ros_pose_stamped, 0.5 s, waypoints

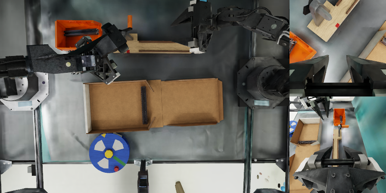R 161 -105 168, 0 78 -62, 100 0 0, 44. L 77 121 143, 16 -22 -96, -78 -62 1, 29. Camera -22 5 864, -3 -1 -100, 0 -100 1
right_pose: {position: {x: 0.1613, y: -0.1049, z: 0.1684}, orientation: {x: -0.635, y: -0.638, z: -0.307, w: 0.308}}
right_gripper: {position: 0.0439}
left_pose: {position: {x: 0.0774, y: 0.1211, z: 0.1427}, orientation: {x: 0.892, y: -0.432, z: 0.122, w: 0.063}}
left_gripper: {position: 0.0293}

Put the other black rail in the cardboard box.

right_pose: {position: {x: 0.1615, y: -0.1050, z: 0.1674}, orientation: {x: -0.634, y: -0.643, z: -0.304, w: 0.304}}
right_gripper: {position: 0.0454}
left_pose: {position: {x: 0.1376, y: 0.1709, z: 0.1527}, orientation: {x: 0.842, y: -0.518, z: 0.153, w: 0.019}}
left_gripper: {position: 0.0290}
